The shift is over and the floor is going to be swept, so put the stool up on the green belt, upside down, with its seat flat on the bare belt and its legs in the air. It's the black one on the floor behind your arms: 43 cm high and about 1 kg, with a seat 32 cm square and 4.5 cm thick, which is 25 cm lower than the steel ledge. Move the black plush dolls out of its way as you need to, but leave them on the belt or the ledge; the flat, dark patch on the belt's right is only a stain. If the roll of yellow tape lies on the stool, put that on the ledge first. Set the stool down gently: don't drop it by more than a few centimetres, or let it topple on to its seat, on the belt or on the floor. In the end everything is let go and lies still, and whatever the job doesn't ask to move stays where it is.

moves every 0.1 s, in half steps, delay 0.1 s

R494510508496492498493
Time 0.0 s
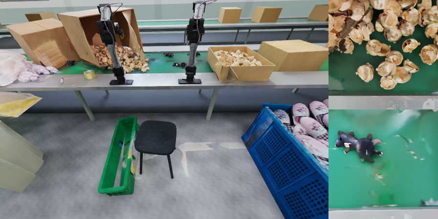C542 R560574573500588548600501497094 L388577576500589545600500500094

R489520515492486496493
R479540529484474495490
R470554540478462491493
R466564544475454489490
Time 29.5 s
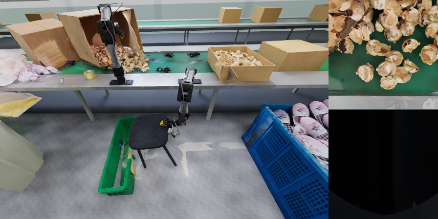C542 R487703422403521493479403490041 L388577576500589545600500500094

R491346472447526527490
R489354477447528529490
R484326469444528531490
R485338475444530531490
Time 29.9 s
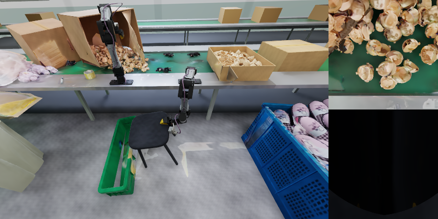C542 R488698421403522491479403488041 L388577576500589545600500500094

R485348479443530529490
R487320473442530531490
R487334481443530529490
R487348485445530529490
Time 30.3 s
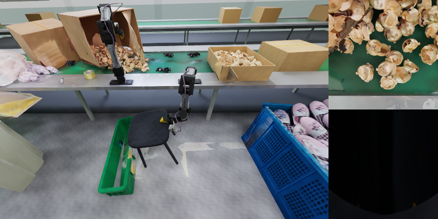C542 R488689420403522490479403488041 L388577576500589545600500500094

R489326477447528529490
R489342481449528527490
R489350485449528527490
R489324475449526527490
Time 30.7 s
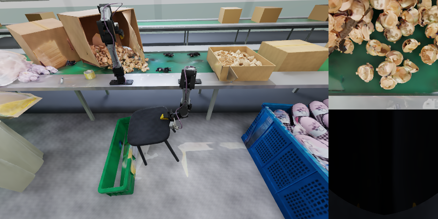C542 R488681419403522489479403487041 L388577576500589545600500500094

R489340481451526527490
R489350483451526527490
R491326472453522524490
R491342478455522524490
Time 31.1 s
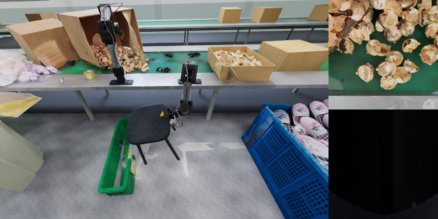C542 R489675418403523488479403485041 L388577576500589545600500500094

R491350482453524524490
R491326472453520524490
R491340476455522524490
R489350481453522524490
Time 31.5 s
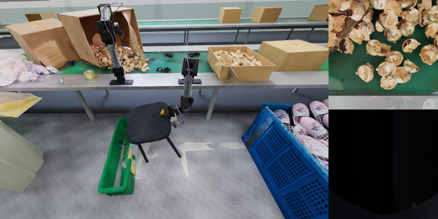C542 R490667417404526486477405479041 L388577576500589545600500500094

R489344477451522525490
R491336478455520524490
R491342482457522524490
R487352481451524527490
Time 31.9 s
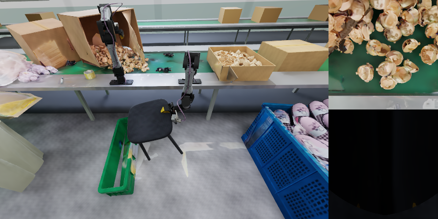C542 R491660416405528485476406476041 L388577576500589545600500500094

R485370481447526527490
R483380485449526527490
R483382487449526527490
R483378485445526529490
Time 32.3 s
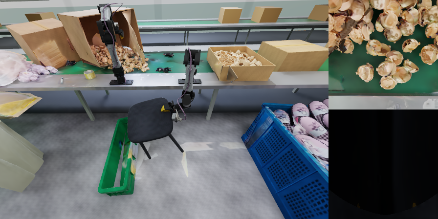C542 R491660416405529485476406475041 L388577576500589545600500500094

R483378485445526529490
R483386487447526527490
R484402495451528527490
R484422507459528522490
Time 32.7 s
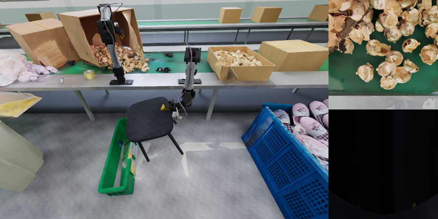C542 R491651411404524482479403484041 L388577576500589545600500500094

R485446519469526520490
R487464525477522515490
R491474520483518511490
R493484514486512507490
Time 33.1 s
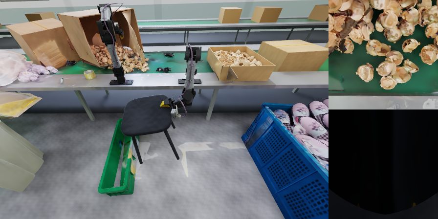C542 R489645412402515489485401495041 L388577576500589545600500500094

R496492506490504503490
R498500500492500500490
R500504496496496498490
R502508494498494498490
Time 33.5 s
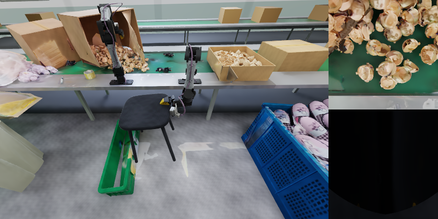C542 R489643413401512493488401500041 L388577576500589545600500500094

R502512496502494498490
R502512496502494498490
R502514496504494496490
R502514498506494496490
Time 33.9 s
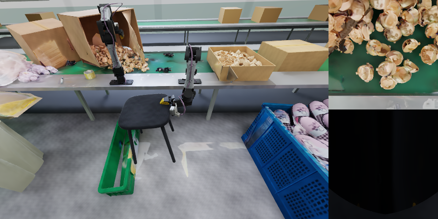C542 R489642413401511492489401502041 L388577576500589545600500500094

R502514498506494496490
R502514496506496498490
R500510496504496498490
R500508498
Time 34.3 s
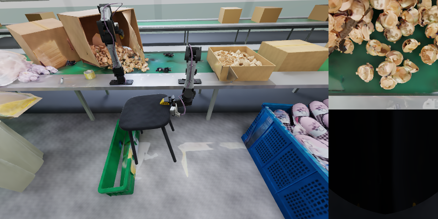C542 R489643412401512490487401501041 L388577576500589545600500500094

R500508500
R500506502
R500506502
R500504502
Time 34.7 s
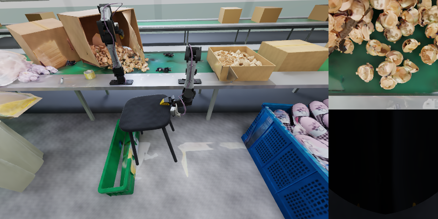C542 R489644412401513489487401501041 L388577576500589545600500500094

R500504502
hold
hold
hold
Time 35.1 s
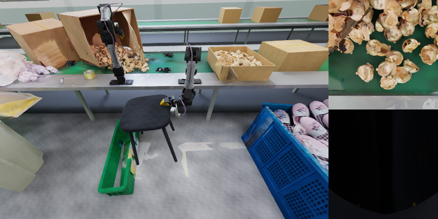C542 R489644412401513489487401500041 L388577576500589545600500500094

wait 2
R500468502500498502490
R500438502500494504490
R502388506501490510490
R502340504497484514490
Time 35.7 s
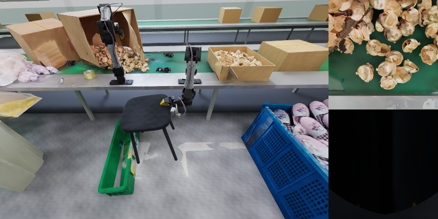C542 R490643414402514488487401493041 L388577576500589545600500500094

R500350496489488513490
R502336496481484517490
R506336500481480519490
R513328511487476523490
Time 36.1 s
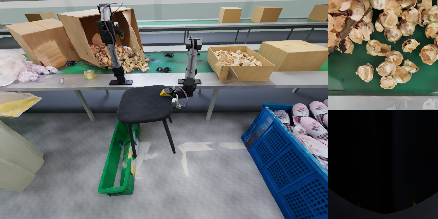C542 R490624416402508484493400494041 L388577576500589545600500500094

R515312513483472527490
R510348499479474521490
R514342499475470525490
R520336499475464529490
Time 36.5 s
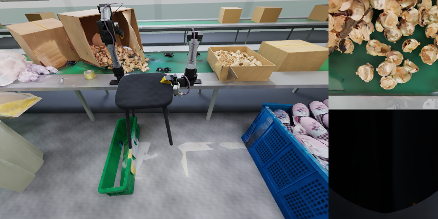C542 R490604422402499483501400496041 L388577576500589545600500500094

R528320507476458537490
R526346495476460531490
R532332494470456538490
R538322496468450544490
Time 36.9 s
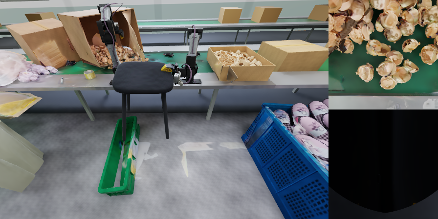C542 R491589429402491481509400500041 L388577576500589545600500500094

R537350484474450541490
R543330488470448548490
R543360474474450543490
R551338481473444551490
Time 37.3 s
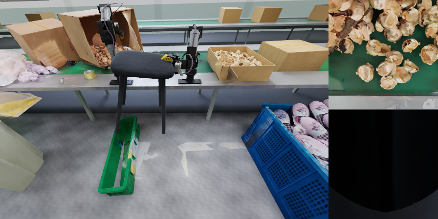C542 R492577434403483480516402506041 L388577576500589545600500500094

R551356473476444549490
R559326487471440560490
R559348477475442555490
R556368467479444551490
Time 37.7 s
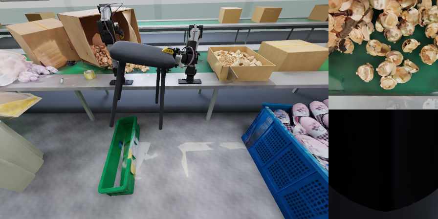C542 R492566439406474479524404514041 L388577576500589545600500500094

R567346477475442559490
R565358471479444557490
R564364469481444555490
R573330486473440565490
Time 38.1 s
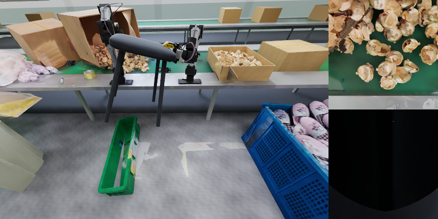C542 R492562440407470478527405517041 L388577576500589545600500500094

R571342480475442563490
R571350476477444561490
R573366470479446555490
R570376462483448553490
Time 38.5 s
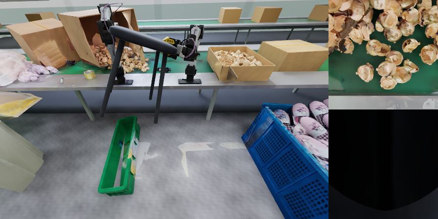C542 R493557443410465476531407521041 L388577576500589545600500500094

R581336486473444565490
R581336488473444565490
R579342486475444563490
R577360482477448557490
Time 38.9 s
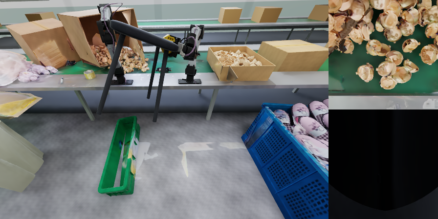C542 R493551444413459475535410525041 L388577576500589545600500500094

R586340496473446565490
R582356490479448563490
R579364488481450559490
R579376484483452557490
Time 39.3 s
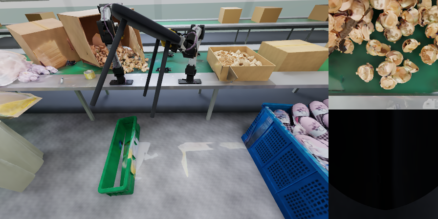C542 R494545446416452475540414531041 L388577576500589545600500500094

R590350501477446565490
R586360498481448565490
R588366496481450563490
R588376490483452559490
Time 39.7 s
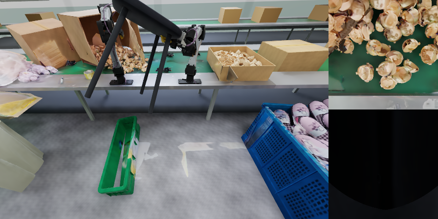C542 R494540449419447475543417536041 L388577576500589545600500500094

R598350507477448567490
R594360503481450565490
R594366503483452563490
R594380499485456559490
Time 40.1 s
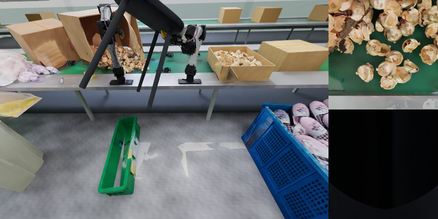C542 R495534450423442474546421542041 L388577576500589545600500500094

R601356521479452569490
R597368513483454565490
R595376509485456563490
R598390503489458559490
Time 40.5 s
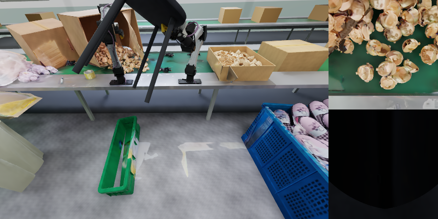C542 R496528454427436476549427548041 L388577576500589545600500500094

R605366523483456567490
R601376515487458565490
R599384511489460563490
R610364538483456569490
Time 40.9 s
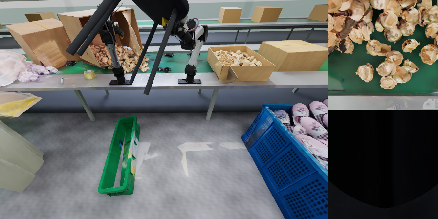C542 R498521456433430477551433554041 L388577576500589545600500500094

R606380529487458565490
R601392519491462561490
R612376538487460565490
R603392523493462560490
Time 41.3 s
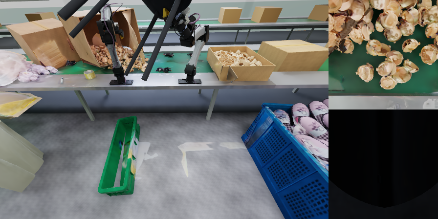C542 R501513463440422481554443562041 L388577576500589545600500500094

R608376545489460567490
R604396533495464558490
R609384551493462562490
R610382570489460563490
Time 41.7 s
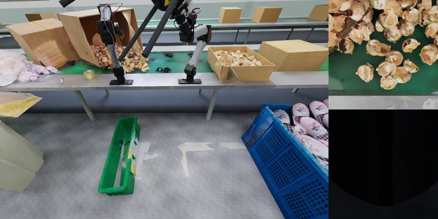C542 R505501472452413488557458571041 L388577576500589545600500500094

R596404545497464554490
R597406555497462550490
R584426546498462542490
R560440541504466534490
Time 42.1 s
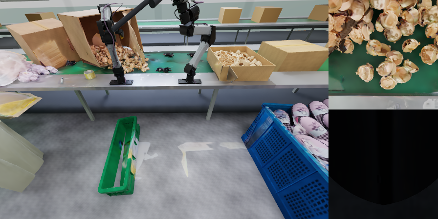C542 R516486489473404501559484579041 L388577576500589545600500500094

R536456534505466522490
R500476502514468505490
R466488496518468491490
R436496499515468479490
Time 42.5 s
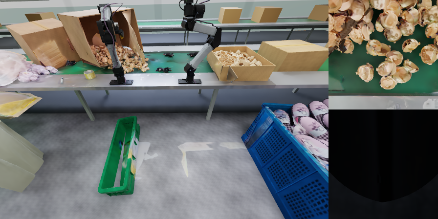C542 R538479505504401515552515584041 L388577576500589545600500500094

R390500506516474463490
R343504490517476445490
R305504480518480429490
R275502477518484415490
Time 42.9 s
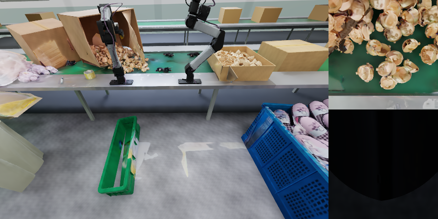C542 R555479509528405515540526588041 L388577576500589545600500500094

R254498476519496407490
R244496475519502401490
R240494475519504399490
R242494475517506399490
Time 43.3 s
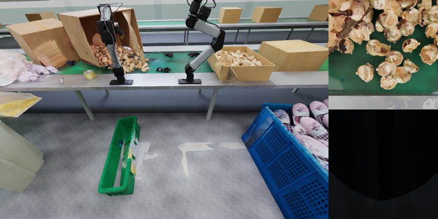C542 R556479509531406515535526590041 L388577576500589545600500500094

R248496477517506401490
R269496482515506405490
R303496486510504413490
R347494494504502428490
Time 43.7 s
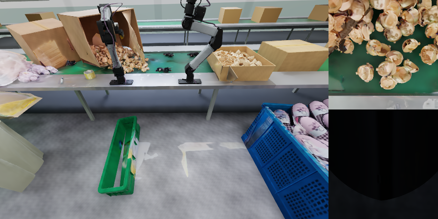C542 R537480506511401507541511590041 L388577576500589545600500500094

R401502529491496448490
R453508568478488469490
R495512590467482488490
R525520599458470502490
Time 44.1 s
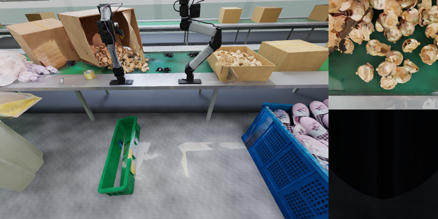C542 R520482511486401506549498587041 L388577576500589545600500500094

R545526596455460514490
R565528591457458524490
R575512558467464530490
R582514542472462535490
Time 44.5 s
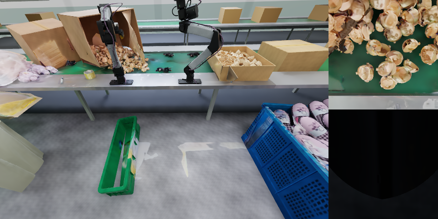C542 R518490530480406527544516588041 L388577576500589545600500500094

R586516528478462539490
R587522522486462539490
R584508502494468538490
R578508494498466538490
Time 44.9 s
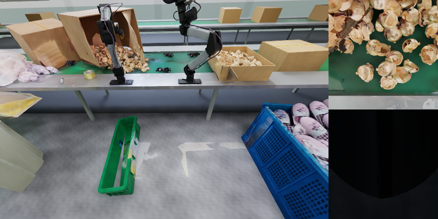C542 R523499544484412545536537585041 L388577576500589545600500500094

R573508486502466536490
R573508480506464534490
R568490462514470533490
R562484453520468533490
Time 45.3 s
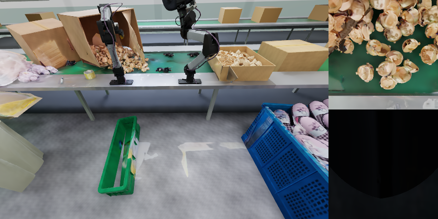C542 R528512558488422562529556577041 L388577576500589545600500500094

R555478443526466531490
R555476439530466531490
R552456423535470528490
R546450420537470528490
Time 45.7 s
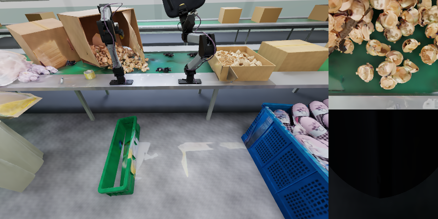C542 R533526569489433574520571567041 L388577576500589545600500500094

R540444418541468524490
R536440416545468522490
R529420406551472521490
R516390391561476519490
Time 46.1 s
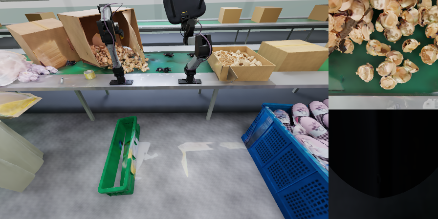C542 R538540578488446583512583555041 L388577576500589545600500500094

R510360373571482516490
R507336357581486514490
R510320347589490513490
R516312343591492515490
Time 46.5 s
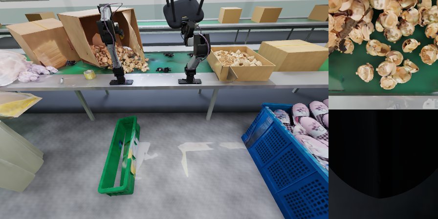C542 R537546582484454587508588547041 L388577576500589545600500500094

R520310343593494517490
R522312345591496517490
R522316351591500515490
R523328363587502514490
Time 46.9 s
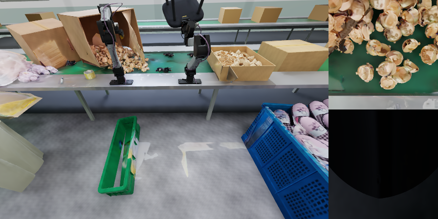C542 R537542578483449584505585552041 L388577576500589545600500500094

R520350377579502512490
R517384397567502511490
R521448439542498508490
R521506485518492505490
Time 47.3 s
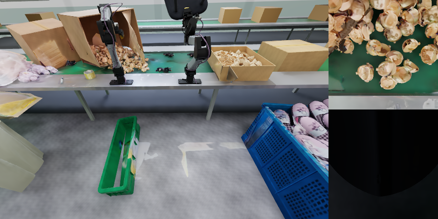C542 R539524565485428567501568573041 L388577576500589545600500500094

R522558529494488502490
R513580551480488499490
R506614578464484498490
R505636594454482496490
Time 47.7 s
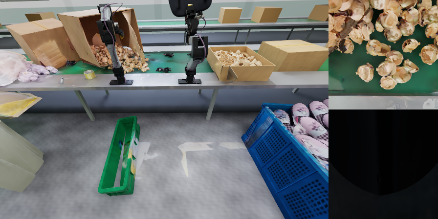C542 R543523563485423562499563578041 L388577576500589545600500500094

R502624584458484498490
R506626582456486498490
R511604564464490502490
R519604555468492502490
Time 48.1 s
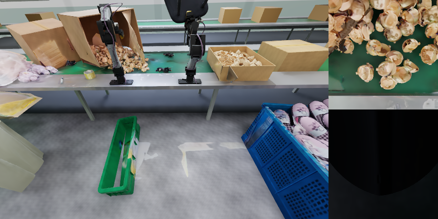C542 R543536573475437573496576565041 L388577576500589545600500500094

R525606553468492502490
R527614553468492502490
R524598543474494501490
R522598537474494501490
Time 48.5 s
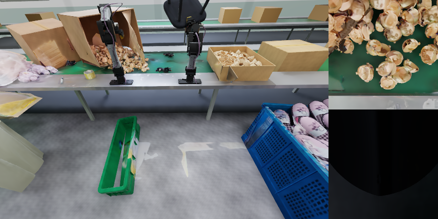C542 R545549581470451582494586550041 L388577576500589545600500500094

R522594531476494499490
R525594527478496497490
R523578521486498499490
R523584519484500499490
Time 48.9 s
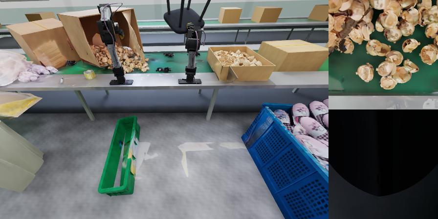C542 R548563587463467587493594533041 L388577576500589545600500500094

R523586519484500497490
R527588519484498493490
R525574513490500493490
R523580513490502491490
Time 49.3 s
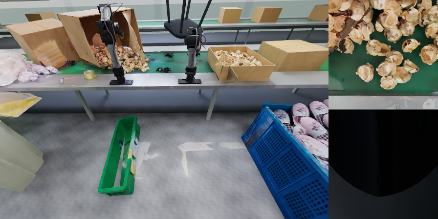C542 R550574591458478588491598520041 L388577576500589545600500500094

R521582511491500488490
R519590511489500485490
R516578507493500486490
R516578505493500486490
